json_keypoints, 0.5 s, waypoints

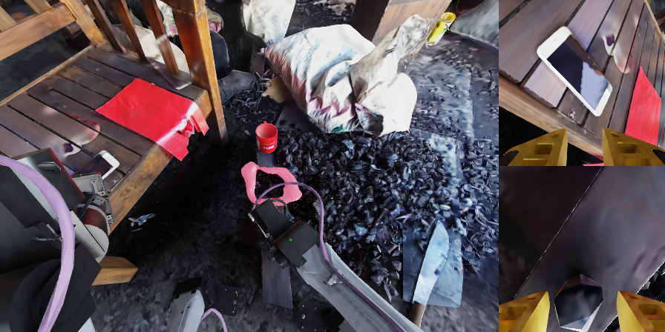R 182 3 89, 15 14 -98, 71 -70 0, 42. L 166 350 403, 42 73 -53, 72 9 69, 20. Camera 102 21 700, 45 14 -88, 16 -98 -7
{"right": {"points": [164.4, -14.7, 206.2, 159.8, 24.5, 88.7, 204.0, -19.3, 88.8]}, "left": {"points": [114.8, 262.5, 466.4, 180.1, 352.2, 416.4, 151.2, 348.7, 388.6]}}

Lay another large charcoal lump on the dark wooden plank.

{"right": {"points": [191.4, -114.0, 255.0, 210.2, -78.6, 137.6, 222.2, -139.9, 137.7]}, "left": {"points": [114.9, 262.6, 466.4, 179.9, 352.3, 416.1, 151.0, 348.7, 388.5]}}
